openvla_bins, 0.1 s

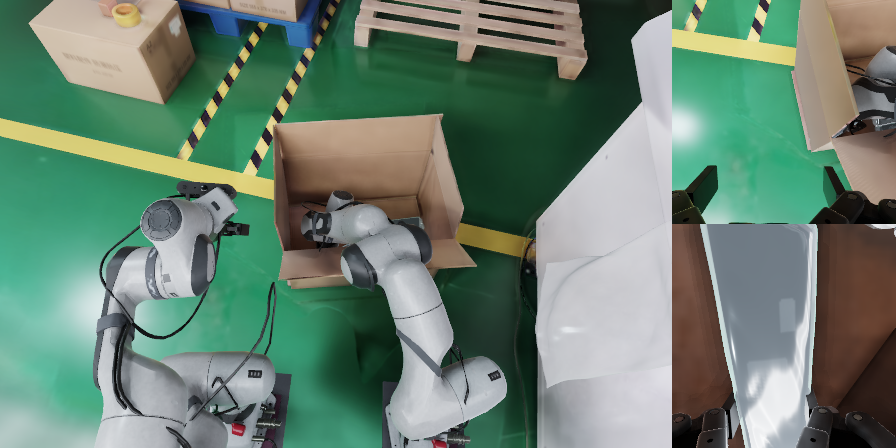R -50 154 1562, -21 72 66, 47 66 -58, 52. L -282 12 1011, 2 5 100, 100 7 -3, 88. Camera 1464, 1 -50 -86

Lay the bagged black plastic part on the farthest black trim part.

129 120 115 128 130 127 35 128 128 128 128 128 128 255
